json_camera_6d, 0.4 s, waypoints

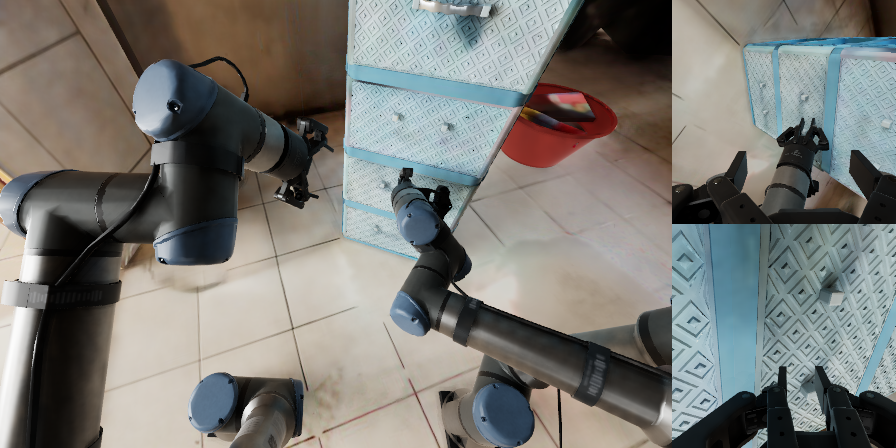R 189 -112 801, 11 -37 92, -6 92 38, 26. L -27 -99 537, 42 6 91, 32 -95 -9, 87. Camera 973, 0 -62 -79
{"right": {"position": [0.189, -0.112, 0.801], "rotation": [0.992, 0.099, -0.082, -0.061, 0.923, 0.381], "gripper": 0.026}, "left": {"position": [-0.027, -0.099, 0.537], "rotation": [-0.851, -0.322, 0.416, 0.315, -0.945, -0.086], "gripper": 0.087}}

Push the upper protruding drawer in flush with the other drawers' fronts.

{"right": {"position": [0.160, -0.060, 0.746], "rotation": [0.992, 0.099, -0.081, -0.061, 0.922, 0.381], "gripper": 0.088}, "left": {"position": [-0.027, -0.099, 0.537], "rotation": [-0.851, -0.322, 0.416, 0.315, -0.945, -0.086], "gripper": 0.088}}
